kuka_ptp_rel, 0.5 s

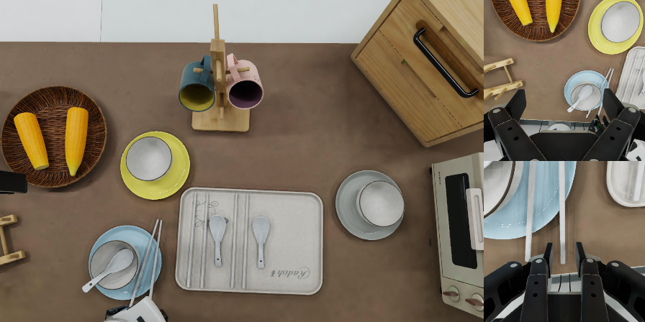R joints 34 32 39 -98 -23 119 90, 242 223 56, 0 -1 -100, -12 -99 1, 29. L joints 1 -7 -3 -99 -1 91 -3, 512 389 367, 0 0 -100, 5 -100 0, 88. Camera 473 10 904, 15 -2 -99, -1 -100 2

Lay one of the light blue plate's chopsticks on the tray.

R: PTP_REL {A1 0.75, A2 1.59, A3 -0.97, A4 -0.17, A5 -0.99, A6 1.67, A7 0.53}
